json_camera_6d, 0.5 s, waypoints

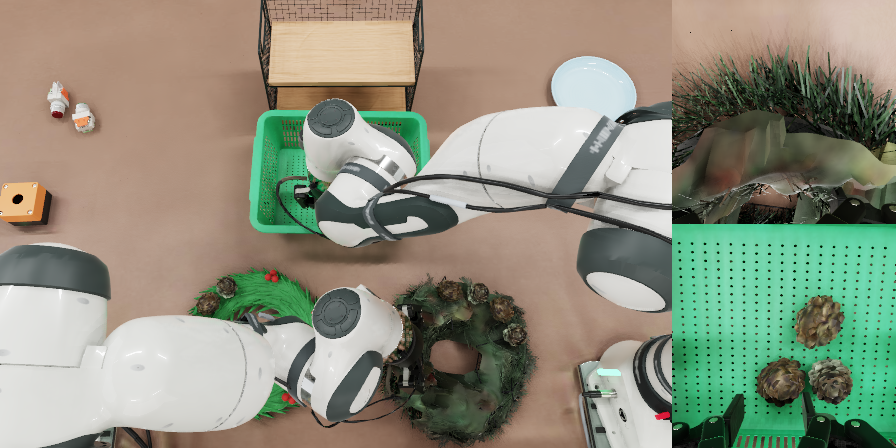R -8 -31 1094, 2 35 94, 100 -3 -1, 52. L 164 237 992, 45 33 83, 3 -93 35, 89. Camera 1051, -2 -36 -93
{"right": {"position": [-0.008, -0.031, 1.094], "rotation": [-0.023, -0.936, 0.352, 0.999, -0.029, -0.013], "gripper": 0.052}, "left": {"position": [0.164, 0.237, 0.992], "rotation": [-0.890, 0.133, 0.436, 0.034, -0.935, 0.353], "gripper": 0.089}}

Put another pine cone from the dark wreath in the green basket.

{"right": {"position": [0.029, -0.045, 0.975], "rotation": [-0.100, -0.919, 0.382, 0.994, -0.108, 0.000], "gripper": 0.052}, "left": {"position": [0.157, 0.242, 1.007], "rotation": [-0.901, 0.127, 0.415, 0.032, -0.935, 0.354], "gripper": 0.089}}
